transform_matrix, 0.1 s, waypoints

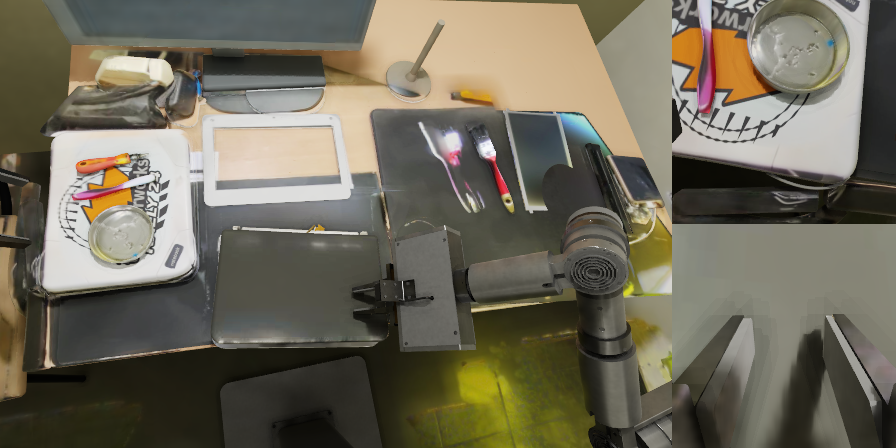R 355 -61 85, 9 61 -79, 99 -16 -1, 25. L 526 364 152, -3 -58 -82, -99 -10 11, 80. Camera 305 91 652, 29 -22 -93, -18 -97 17
right matrix: 0.131 0.987 0.089 0.355 0.779 -0.159 0.607 -0.061 0.613 -0.010 -0.790 0.085; gripper: 0.025
left matrix: 0.146 -0.989 -0.026 0.526 -0.809 -0.104 -0.579 0.364 0.569 0.106 -0.815 0.152; gripper: 0.080

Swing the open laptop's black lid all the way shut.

right matrix: 0.126 0.988 0.089 0.354 0.774 -0.154 0.615 -0.061 0.621 -0.008 -0.784 0.080; gripper: 0.026
left matrix: 0.145 -0.989 -0.029 0.527 -0.806 -0.101 -0.584 0.361 0.574 0.108 -0.812 0.152
